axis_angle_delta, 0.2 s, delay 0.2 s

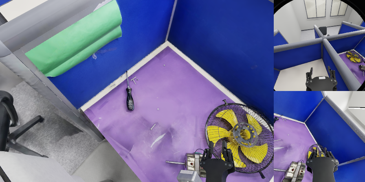R 396 -194 201, 91 38 -20, 40 -58 71, 30. L 470 444 530, 77 -27 -58, -34 -94 -3, 70. Camera 189 -52 748, 31 26 -92, 66 -76 1

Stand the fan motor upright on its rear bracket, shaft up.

right position: -3.8 0.2 -2.1; rotation: -0.88 -0.19 0.44 9.3; gripper: 3.0
